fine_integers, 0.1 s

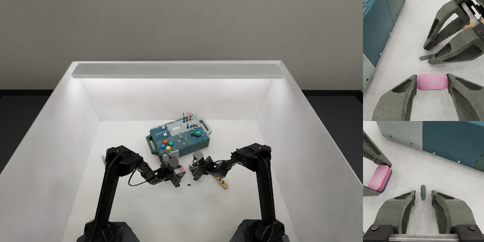R 382 -57 14, 47 53 -70, 75 -67 0, 23. L 349 5 42, 48 -67 -57, -81 -58 1, 36. Camera -127 18 975, 67 -1 -74, -1 -100 1
38176,-5722,1371,-24095,-10756,-10046,2328,34864,464,4250,21855,-11153,11433,3577

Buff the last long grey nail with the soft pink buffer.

38192,-5782,1031,-24143,-10694,-10058,0,34864,459,4268,21851,-11161,11438,0
